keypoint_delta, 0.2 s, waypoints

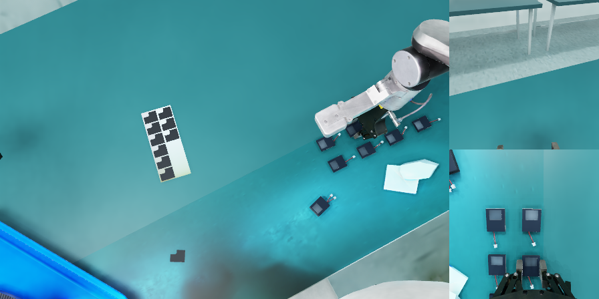R 260 958 321, -18 98 -8, -44 -1 90, 23. L -425 820 229, -13 57 81, 98 -2 17, 69. Camera 976, 0 96 28, 100 0 0

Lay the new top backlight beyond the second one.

R500502500496500508505500490
